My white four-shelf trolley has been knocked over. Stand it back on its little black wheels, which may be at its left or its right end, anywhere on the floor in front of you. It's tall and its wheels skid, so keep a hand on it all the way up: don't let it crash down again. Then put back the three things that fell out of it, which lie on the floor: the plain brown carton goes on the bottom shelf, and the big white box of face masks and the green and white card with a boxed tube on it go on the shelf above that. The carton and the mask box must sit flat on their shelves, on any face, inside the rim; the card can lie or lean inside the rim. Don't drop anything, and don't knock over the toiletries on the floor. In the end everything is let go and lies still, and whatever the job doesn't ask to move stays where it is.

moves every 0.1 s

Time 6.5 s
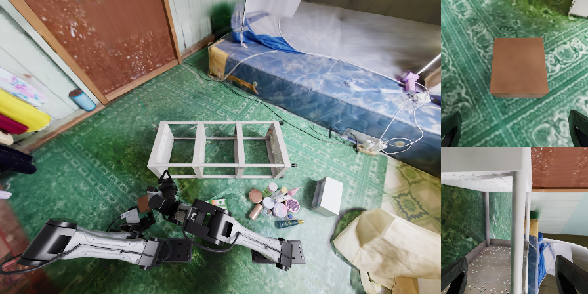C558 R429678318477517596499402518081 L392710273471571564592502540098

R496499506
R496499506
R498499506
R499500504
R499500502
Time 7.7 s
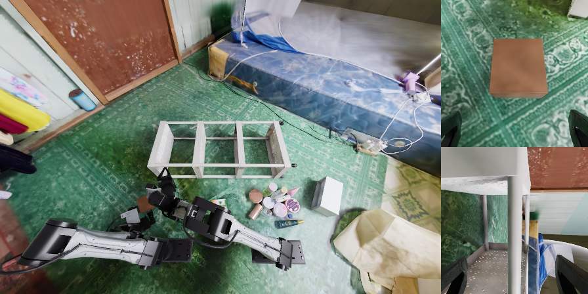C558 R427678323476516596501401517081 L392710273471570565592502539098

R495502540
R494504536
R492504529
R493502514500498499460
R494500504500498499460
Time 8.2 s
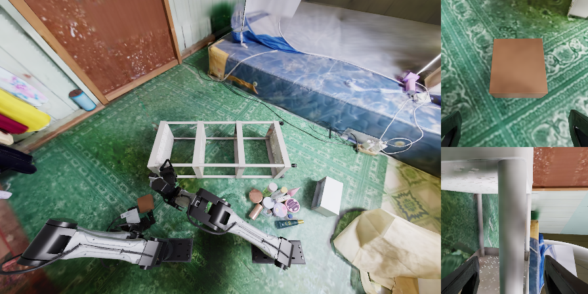C558 R425680336478517596500401517051 L392710273471570565592502539098

R496499499500499500460
R497499499501499500460
R498500499500499500471
R499500498501499499484
R499500498501499499484
R499500499501499499484
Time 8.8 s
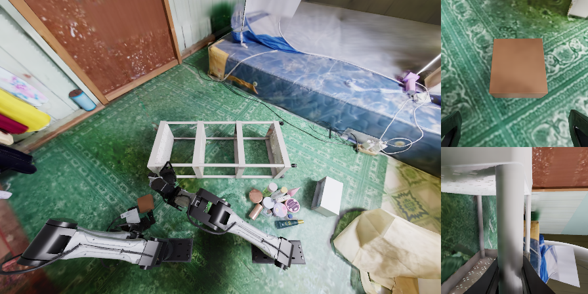C558 R425679336477517596501402517018 L392710273471570565592502539098

R502492499500499500490
R504483498500499502490
R509469498500499504490
R513455498500500506490
R516435500501500510490
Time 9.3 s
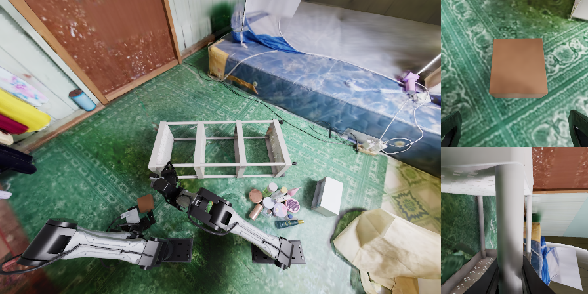C558 R427679335474518595501402519018 L392710273471570565592502539098

R517416502502501513490
R513419504503503513490
R508424507505504513490
R505429507506505513490
R510408508507505517490
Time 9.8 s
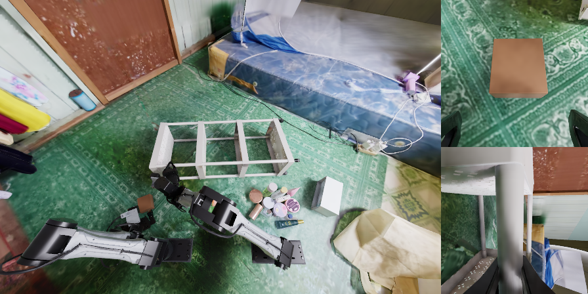C558 R430676334472522593501403524018 L392710273471570565592502539098

R510408508507505517490
R509410509507505517490
R507415510508506516490
R506418509508506516490
R505420508508506516490
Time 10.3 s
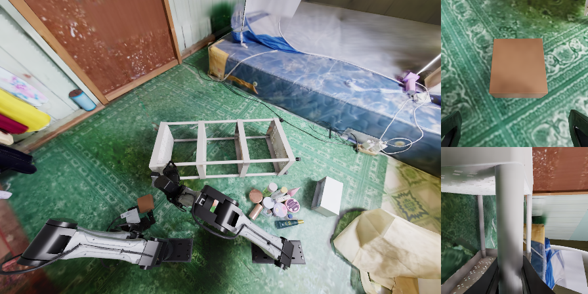C558 R431673334472523593501403524018 L392710273471570565592502539098

R505419508508506516490
R505422508508506515490
R504428506507505514490
R508419505506504515490
R510413504504502516490
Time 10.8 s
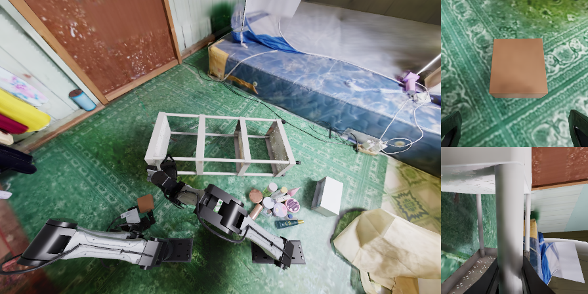C558 R432655336475515596514403519018 L392710273471570565592502539098

R511412504503501516490
R510416504502500516490
R507423503501499514490
R504426502501498514490
R501422502501497515490
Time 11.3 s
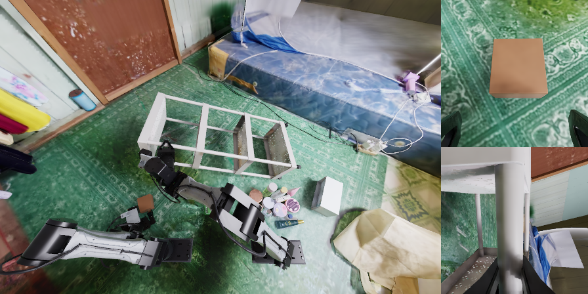C558 R438629339478511597529406518018 L392710273471570565592502539098

R500412501503497518490
R498424499504496517490
R499417497505496519490
R500413493504495520490
R502408490503493522490
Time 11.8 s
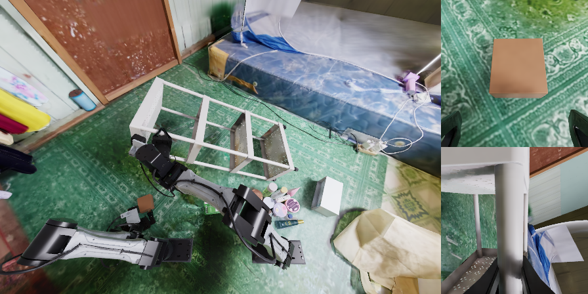C558 R440611340479508597540410516018 L392710273471570565592502539098

R501424491504493519490
R504420486504492521490
R506418481504490522490
R511416473503488524490
R506430477503489521490
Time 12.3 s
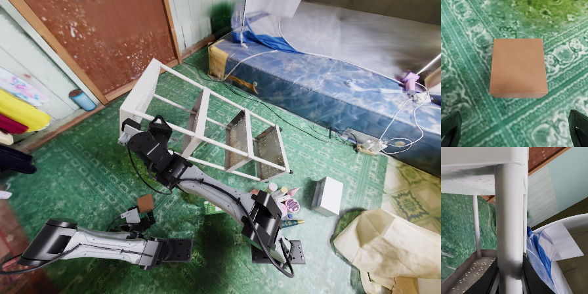C558 R445587337478503597555418515018 L392710273471570565592502539098

R508427472503486522490
R512431466502483523490
R517433459501480523490
R524437455500477524490
R527444455499474523490
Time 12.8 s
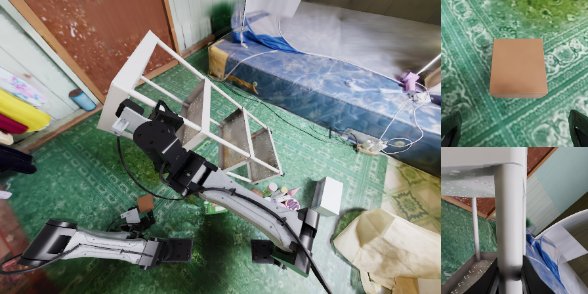C558 R459563326470494595571432518018 L392710273471570565592502539098

R524459463498474520490
R518473471498474516490
R512485477497475512490
R495498484497479507490
R495501487496478506490
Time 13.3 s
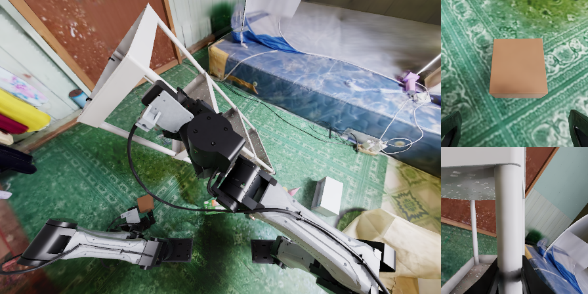C558 R476548317458486590579446529018 L392710273471570565592502539098

R501500489496477507490
R511497488495475509490
R517494490494475511490
R517494492493474512490
R513496493492472512490
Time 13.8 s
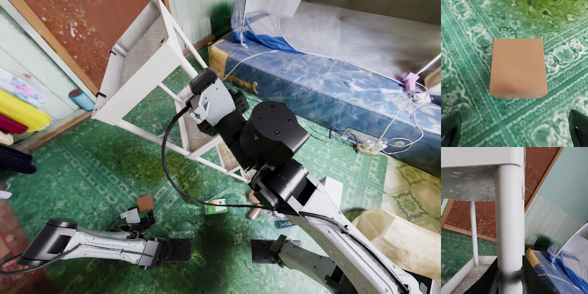C558 R493543318450483585580453538018 L392710273471570565592502539098

R509499496491471511490
R506502499491469510490
R504504501491469509490
R504508506490470508490
R505509510489471508490
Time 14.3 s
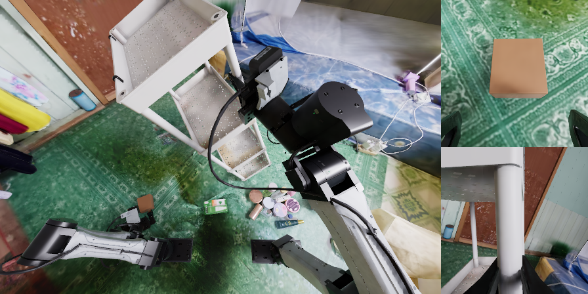C558 R509539321439479577578464552018 L392710273471570565592502539098

R506510514488473508490
R506513521488474507490
R506517528487476506490
R509519533486478505490
R512521537485481505490
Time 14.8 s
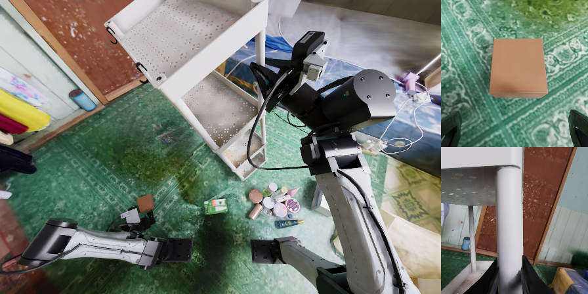C558 R520537328430474566571472565018 L392710273471570565592502539098

R515522540484483506490
R517524542483485507490
R519525543482487507490
R521527545481489507490
R521528544481490507490
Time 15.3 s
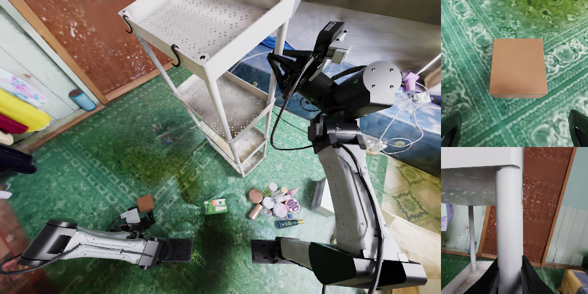C558 R532538338427471562568479570018 L392710273471570565592502539098

R512528537482491506490
R510530536482491506490
R509531535482491506490
R510532536482491506490
R510532536482492506490
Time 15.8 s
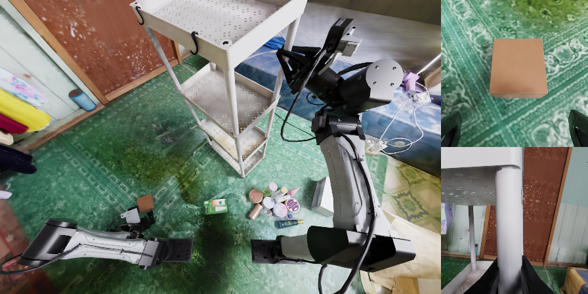C558 R538538343427470561567484572018 L392710273471570565592502539098

R508532534483493505490
R506532532484493505490
R504532531484492504490
R504532531484492504490
R505533531484493504490
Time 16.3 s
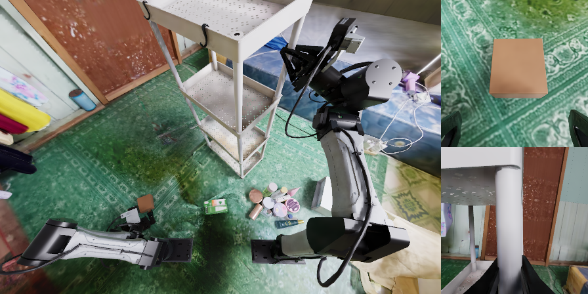C558 R541539347427470562567488573018 L392710273471570565592502539098

R505533530485493504490
R504533530485493503490
R502532528485494503490
R501531526486494502490
R500531525486494502490
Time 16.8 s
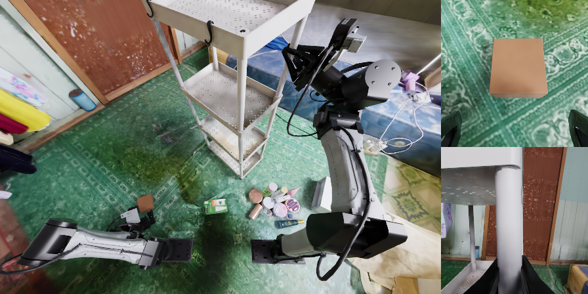C558 R542539348427470562567490574018 L392710273471570565592502539098

R500531525486494502490
R500531525486494502490
R500531525486494502490
R500530523487494502490
R499528519488495502490
R498522513491496501490
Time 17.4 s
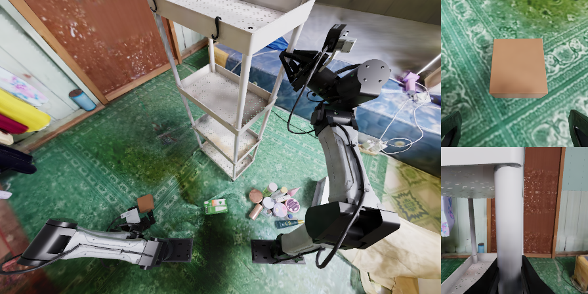C558 R543545354426474562565499576018 L392710273471570565592502539098

R497511505496497500490
R496504499
R499504502
R500504503
R500504503
R500504502
R501504502
R501504502
R501504503
R501504502
R501504502
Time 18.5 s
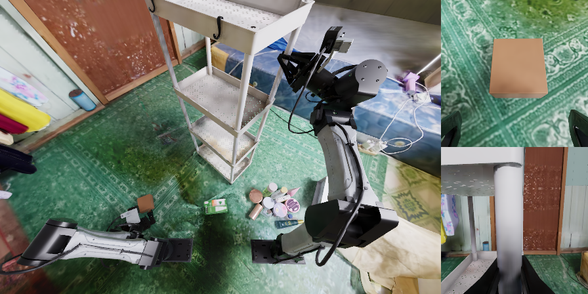C558 R543546353425475561563501578018 L392710273471570565592502539098

R500504502
R500504502
R501504502
R501504502500501500540 L498506507498501499500
R501503502500500500540 L497512514495501497500
